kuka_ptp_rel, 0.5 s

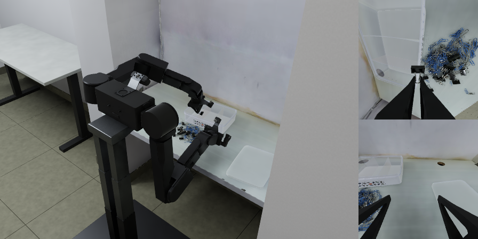R joints 1 5 -2 -113 -5 0 43, 443 -231 120, 93 0 -36, 0 -100 1, 99. L joints 86 -9 -108 70 72 -12 -66, 532 -1 125, 25 4 -97, -95 -18 -25, 10. Camera -818 -1002 1214, 63 53 -56, 65 -76 0

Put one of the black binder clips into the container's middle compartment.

R: GRIP(99.3)
L: PTP_REL {A1 -2.90, A2 7.84, A3 -2.66, A4 -17.50, A5 -5.49, A6 -7.88, A7 8.24}
L: GRIP(0.0)
